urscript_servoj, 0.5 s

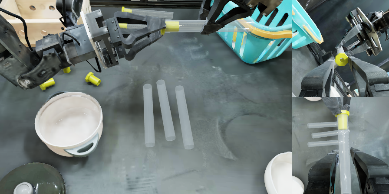R joints -17 -14 28 11 48 -23, 76 -99 187, 0 49 -87, 100 2 1, 18. L joints 2 20 44 -17 -78 -54, 72 -26 179, 31 -93 20, -50 2 86, 21. Camera -266 1 426, 62 -2 -78, 0 -100 2
servoj([-0.3029, -0.2423, 0.4850, 0.2004, 0.8342, -0.3992]) # right
rq_move(183) # right
servoj([0.0363, 0.3524, 0.7739, -0.3011, -1.3593, -0.9429]) # left
rq_move(171) # left

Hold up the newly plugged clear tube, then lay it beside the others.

servoj([-0.3040, -0.2427, 0.4859, 0.2044, 0.8259, -0.4025]) # right
rq_move(255) # right
servoj([0.0330, 0.3512, 0.7663, -0.3076, -1.3427, -0.9425]) # left
rq_move(73) # left
